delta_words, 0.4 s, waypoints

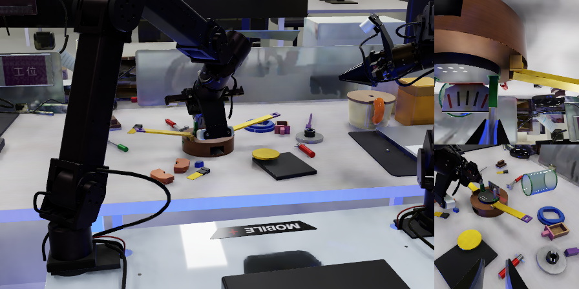R 265 249 1082, -86 36 37, 40 1 91, 18. L -43 347 1141, -26 71 66, -93 0 -36, 6. Camera 437, 0 35 94, 100 -1 0

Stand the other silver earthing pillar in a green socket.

R right 1 away 1 tipaway 0 open 1 L right 1 down 13 away 1 tipaway 0 close 6
